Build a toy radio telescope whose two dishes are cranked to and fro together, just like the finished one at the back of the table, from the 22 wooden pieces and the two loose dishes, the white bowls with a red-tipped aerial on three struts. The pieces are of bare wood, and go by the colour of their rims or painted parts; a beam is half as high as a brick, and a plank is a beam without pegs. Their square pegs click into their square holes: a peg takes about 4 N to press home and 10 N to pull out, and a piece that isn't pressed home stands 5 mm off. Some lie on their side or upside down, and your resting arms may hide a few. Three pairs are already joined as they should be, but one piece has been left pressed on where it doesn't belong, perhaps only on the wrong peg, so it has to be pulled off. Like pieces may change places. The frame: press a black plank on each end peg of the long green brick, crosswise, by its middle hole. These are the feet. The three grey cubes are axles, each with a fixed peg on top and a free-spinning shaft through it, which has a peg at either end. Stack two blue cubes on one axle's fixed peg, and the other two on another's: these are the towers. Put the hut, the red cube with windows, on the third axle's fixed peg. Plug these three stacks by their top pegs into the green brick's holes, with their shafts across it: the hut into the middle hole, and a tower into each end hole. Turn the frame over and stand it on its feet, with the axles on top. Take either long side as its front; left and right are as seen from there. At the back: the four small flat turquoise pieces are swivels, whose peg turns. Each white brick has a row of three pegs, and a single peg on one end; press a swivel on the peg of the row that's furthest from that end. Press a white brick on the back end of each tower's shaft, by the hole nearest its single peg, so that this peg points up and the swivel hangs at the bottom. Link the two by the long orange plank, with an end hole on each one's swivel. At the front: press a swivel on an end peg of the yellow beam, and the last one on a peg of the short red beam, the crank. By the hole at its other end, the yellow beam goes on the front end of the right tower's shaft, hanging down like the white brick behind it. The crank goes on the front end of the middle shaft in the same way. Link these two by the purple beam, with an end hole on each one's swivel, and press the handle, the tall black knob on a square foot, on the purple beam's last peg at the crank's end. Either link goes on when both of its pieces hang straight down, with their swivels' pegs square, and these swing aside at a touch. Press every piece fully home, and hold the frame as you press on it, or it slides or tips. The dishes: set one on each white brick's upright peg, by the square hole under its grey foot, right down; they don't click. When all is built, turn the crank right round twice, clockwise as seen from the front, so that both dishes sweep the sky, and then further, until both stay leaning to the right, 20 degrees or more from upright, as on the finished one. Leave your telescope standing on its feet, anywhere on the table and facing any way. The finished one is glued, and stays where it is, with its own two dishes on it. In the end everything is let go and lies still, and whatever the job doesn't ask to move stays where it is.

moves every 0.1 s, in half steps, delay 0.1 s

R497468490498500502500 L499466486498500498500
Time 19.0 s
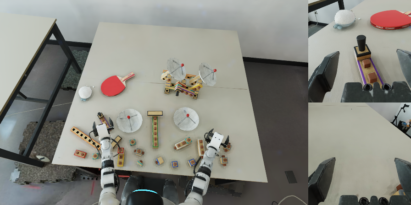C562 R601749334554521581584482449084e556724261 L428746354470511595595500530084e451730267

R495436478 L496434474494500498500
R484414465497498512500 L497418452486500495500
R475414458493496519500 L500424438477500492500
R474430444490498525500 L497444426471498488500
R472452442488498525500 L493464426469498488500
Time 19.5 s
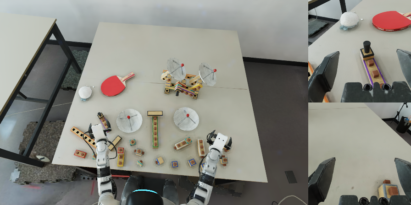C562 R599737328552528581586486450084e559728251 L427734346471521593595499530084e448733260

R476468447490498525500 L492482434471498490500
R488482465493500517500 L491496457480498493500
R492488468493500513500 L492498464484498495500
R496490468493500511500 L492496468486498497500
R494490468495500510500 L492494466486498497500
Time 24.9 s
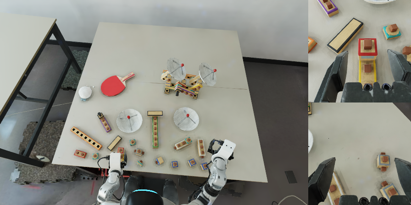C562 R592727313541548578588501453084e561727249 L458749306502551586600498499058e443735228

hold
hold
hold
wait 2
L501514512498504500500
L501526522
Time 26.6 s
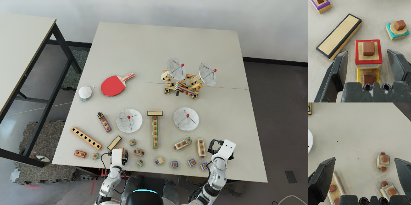C562 R592727313541548578588501453084e561727249 L459757312504552585600498497058e443736232

L499506508500500500460
L498500504500500500460
L500498502500500500460
L500498502500500500469
L500498504500500500469
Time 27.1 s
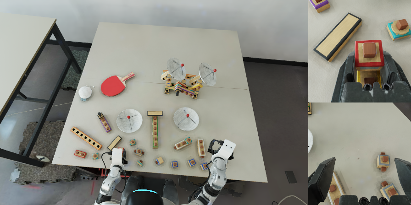C562 R592727313541548578588501453084e561727249 L459758313504553585600498496032e443736232

L498498502500500500469
hold
hold
hold
hold
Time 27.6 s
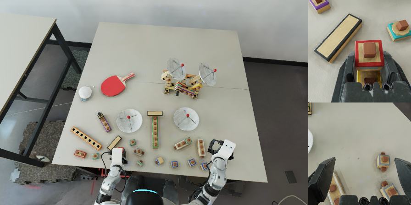C562 R592727313541548578588501453084e562727249 L459758313504553585600498496032e442736233

hold
R478496496504484502463 L502474500502502500490
R457492493508468503463 L506446500502504500490
R439482494510456505477 L522428497503518492490
R436476498513454507495 L534426494505528486490
R434478496513452509500 L539440489505536482490
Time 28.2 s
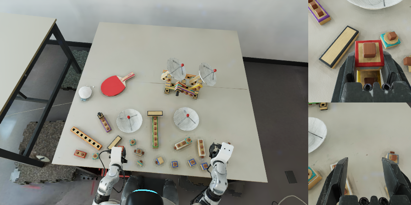C562 R585727311526547585595504469048e564727243 L461749313510551586599496490031e441735235

R433480494511452509500 L545452491505538480490
R433478494511452507500 L543460491503538480490
R433478494509454507500e524478464 L545460491503536478490
R433480492507454508500e522476468 L543460491503536478490
R431482493507452510500 L543462491503536478490
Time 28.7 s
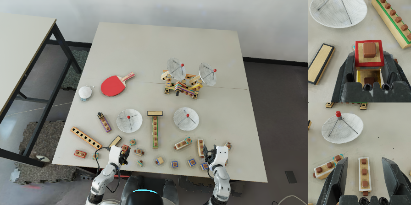C562 R572723309492543590599509505048e568723236 L470738311541544580591483463031e436732238

R433484492505454512500 L541464491503536480490
R435484490505454510500 L541462491503536478490e477480522
R435484488503454508500 L540462491503536478490e480482523
R437484486501454508500 L541460491503536478490
R437484486499454508500 L543462491503536478490
